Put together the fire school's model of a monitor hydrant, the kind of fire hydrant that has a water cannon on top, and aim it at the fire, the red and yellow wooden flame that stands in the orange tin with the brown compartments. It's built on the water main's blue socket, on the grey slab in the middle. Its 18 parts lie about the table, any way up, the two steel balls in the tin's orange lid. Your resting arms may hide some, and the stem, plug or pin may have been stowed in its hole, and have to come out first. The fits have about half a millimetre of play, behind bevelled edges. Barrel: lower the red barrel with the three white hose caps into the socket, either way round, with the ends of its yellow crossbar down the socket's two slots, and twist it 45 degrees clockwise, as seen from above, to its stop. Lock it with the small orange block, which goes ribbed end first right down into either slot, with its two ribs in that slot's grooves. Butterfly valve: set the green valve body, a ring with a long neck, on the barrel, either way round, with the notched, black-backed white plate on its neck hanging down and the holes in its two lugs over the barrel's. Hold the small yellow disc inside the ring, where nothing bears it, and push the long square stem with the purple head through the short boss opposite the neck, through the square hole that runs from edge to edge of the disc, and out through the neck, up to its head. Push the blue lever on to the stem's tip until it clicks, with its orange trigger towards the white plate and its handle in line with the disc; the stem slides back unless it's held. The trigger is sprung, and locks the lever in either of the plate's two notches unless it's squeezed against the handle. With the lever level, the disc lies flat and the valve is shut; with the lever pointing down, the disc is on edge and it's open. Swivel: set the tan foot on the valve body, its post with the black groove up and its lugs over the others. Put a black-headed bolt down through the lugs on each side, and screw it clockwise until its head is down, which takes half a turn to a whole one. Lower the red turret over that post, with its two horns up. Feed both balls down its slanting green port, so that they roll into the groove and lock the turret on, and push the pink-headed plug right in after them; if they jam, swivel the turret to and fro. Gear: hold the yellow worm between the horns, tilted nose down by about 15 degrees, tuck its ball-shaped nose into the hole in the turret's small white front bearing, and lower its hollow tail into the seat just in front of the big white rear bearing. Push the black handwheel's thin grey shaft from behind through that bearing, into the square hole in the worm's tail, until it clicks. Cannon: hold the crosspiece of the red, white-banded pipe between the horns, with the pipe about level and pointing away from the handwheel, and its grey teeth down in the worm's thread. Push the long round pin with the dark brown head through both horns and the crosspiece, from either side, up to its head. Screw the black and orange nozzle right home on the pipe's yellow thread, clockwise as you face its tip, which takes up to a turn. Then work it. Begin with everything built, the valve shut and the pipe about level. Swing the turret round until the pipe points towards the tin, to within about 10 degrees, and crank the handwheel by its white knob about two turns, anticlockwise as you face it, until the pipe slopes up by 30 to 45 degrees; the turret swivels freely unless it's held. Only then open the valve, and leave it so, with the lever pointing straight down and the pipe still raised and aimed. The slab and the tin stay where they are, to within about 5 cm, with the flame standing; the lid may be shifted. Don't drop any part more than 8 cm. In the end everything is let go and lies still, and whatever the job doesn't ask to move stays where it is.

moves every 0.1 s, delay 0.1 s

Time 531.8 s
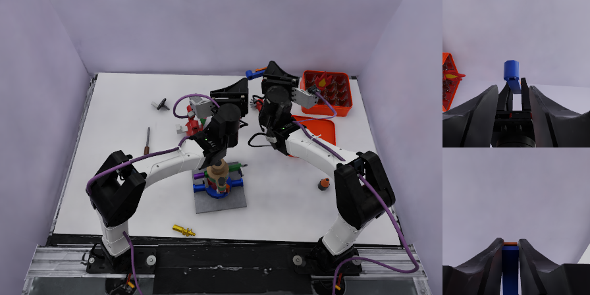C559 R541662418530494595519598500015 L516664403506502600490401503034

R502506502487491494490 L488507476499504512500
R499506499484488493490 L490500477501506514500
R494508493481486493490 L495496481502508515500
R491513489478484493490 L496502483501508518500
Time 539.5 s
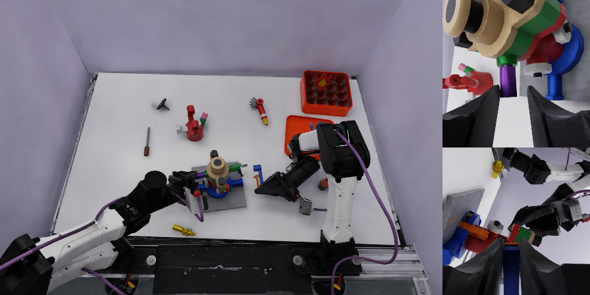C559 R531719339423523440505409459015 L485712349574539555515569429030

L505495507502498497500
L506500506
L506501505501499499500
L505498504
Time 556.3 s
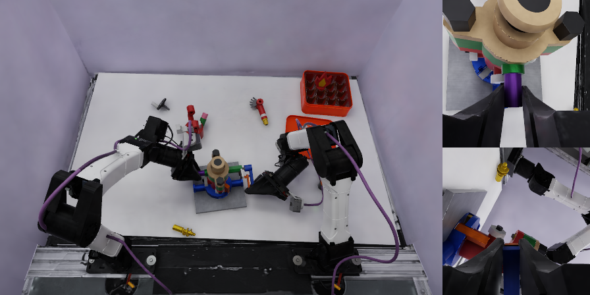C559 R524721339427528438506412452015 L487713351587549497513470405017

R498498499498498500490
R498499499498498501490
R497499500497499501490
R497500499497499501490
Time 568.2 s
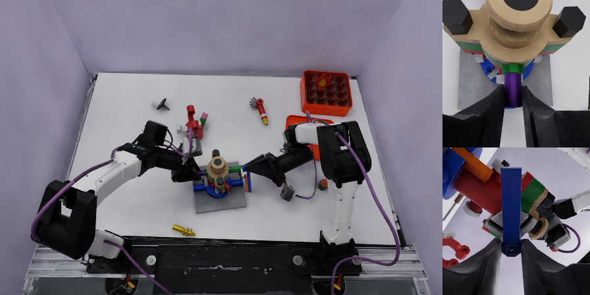C559 R522712356411522461507421439020 L487713351586551504514484402017

R502501500
R502501500
hold
hold
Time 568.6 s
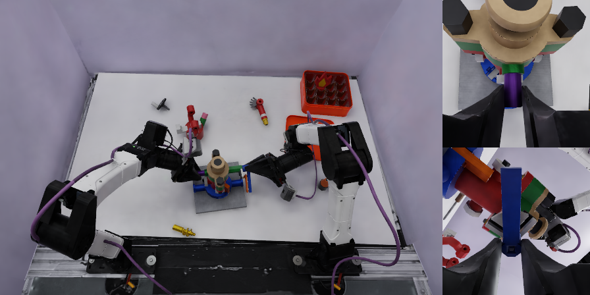C559 R522712356410523462506422438020 L487713351586551504514484402017

hold
R500501499500500500514
R500501499500500500512
R500501499500500500511
hold
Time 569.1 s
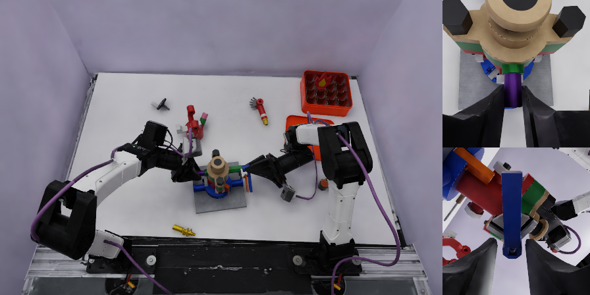C559 R522713355411523462506422438030 L487713351586551504514485402017

R500497502
R500497502
R509497500501499501500
R519497499503498501500
R525498500507497501500
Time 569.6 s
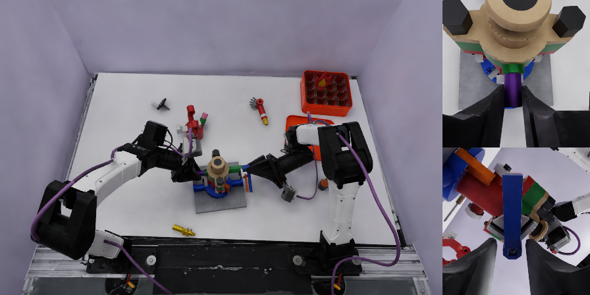C559 R523713355411524462506422437031 L487713351586551504514485402017

R525499501511495501500
R520499501516493502500
R516498499520491502500
R513495499523490502500
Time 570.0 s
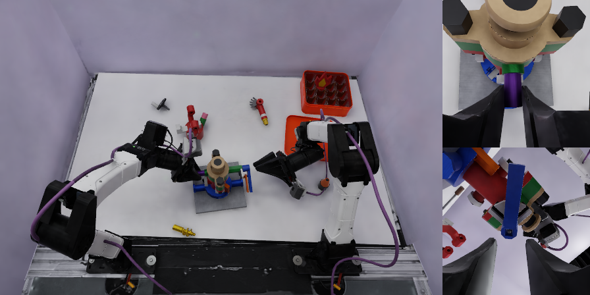C559 R530712356411527463508429430031 L487713351586551504514485402017

R512493500525490502500
R511490501527490502500 L500499495491500500490
R511486501529490502500 L500498490484500499490
R511483501530490502500 L501498490476500498490
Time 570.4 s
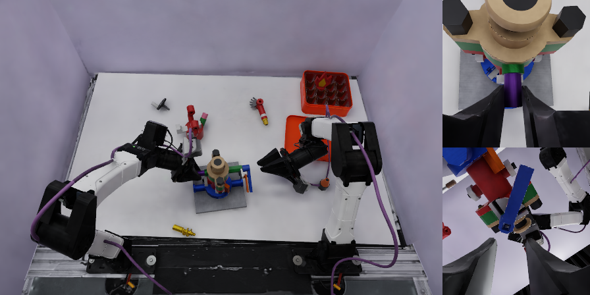C559 R534711357413533463516448416031 L487713351586551504514484402017

R510483502531489502500 L501497490470500497490
R510484502531489501500 L501497489466500495490
R509485502530489501500 L501496489466500495490
R509484502530489501500 L501495489466500494490
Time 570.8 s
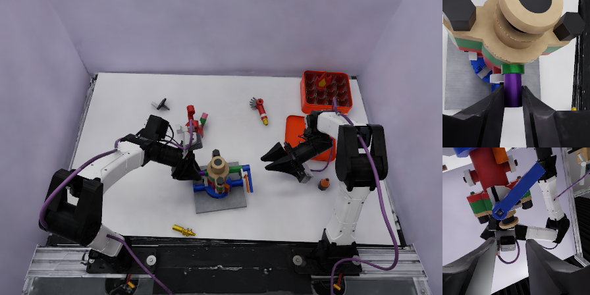C559 R536707357416541466524472407031 L487713351586550494514466407017

R509484503531490501500 L501495489465500495490
R508484504532490500500 L501496494467499495490
R508484504532490500500 L501498498470499495490
R508484506533489500500 L501497499470498495490
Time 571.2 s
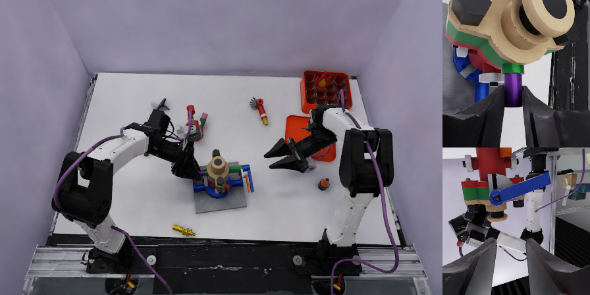C559 R538702357418549470532496405031 L487712351588544483512443419017

R508485507533489499500 L501497499470498495490
R508485507533489499500 L501498499477499496490
R508485507534489499500 L500498500485499497490
R508484508534489498500 L500498500492499498490
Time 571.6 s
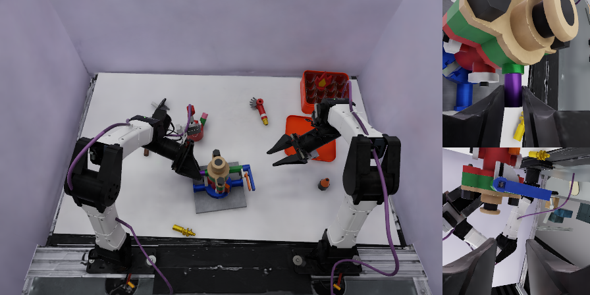C559 R540698358420556477540520411031 L488712350590536474511426434017

R508484509535490498500 L500499500494499499490
R508484510535490497500 L500498500494499499490
R508484511535490497500 L500499500494499499490
R508484512535489496500 L500499501494499499490
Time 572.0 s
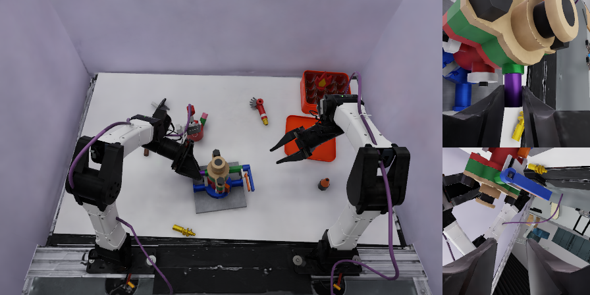C559 R542694358423562487547542423031 L488712350590535474511425435017

R507484513535489496500 L500499501496499499490
R507483513535490495500
R507483513535490495500
R507481513536490495500
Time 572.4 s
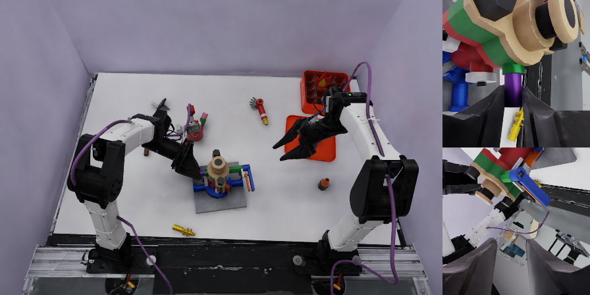C559 R544690359425566496553557438031 L488712350590533473510422438017

R507481515537490494500
R507481516537490494500
R507480517537490493500
R506480517537490492500
